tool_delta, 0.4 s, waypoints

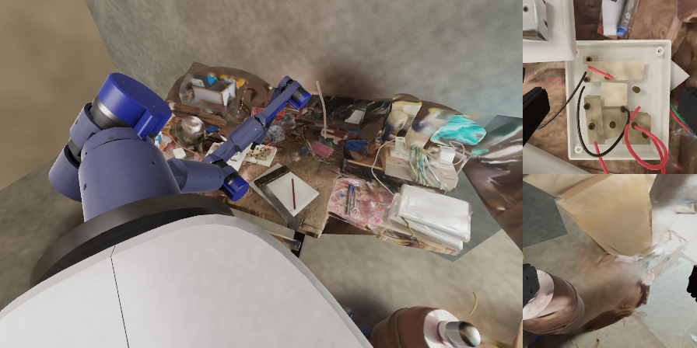R 744 710 -131, 69 59 42, 53 -1 -85, 82. L -17 671 768, -33 94 11, 34 1 94, 76. Base. Head 60 49. Camera 723, 0 75 66, 100 0 0

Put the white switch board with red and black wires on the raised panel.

L501511555499500499501 B500500500 E499500
